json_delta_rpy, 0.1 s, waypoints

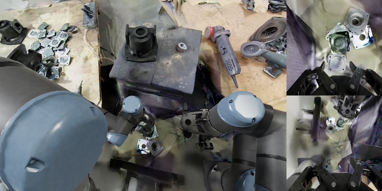R 179 -200 260, -1 0 -100, 100 0 -1, 88. L 261 59 30, 0 0 -100, -90 44 0, 88. Camera 72 -1 871, 40 4 -92, 4 -100 -2

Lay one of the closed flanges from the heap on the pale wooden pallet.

{"right": {"position": {"x": -0.4, "y": 0.1, "z": -0.8}, "rotation": {"roll": -0.1, "pitch": -0.1, "yaw": 0.3}}, "left": {"position": {"x": 0.1, "y": 0.2, "z": -8.1}}}
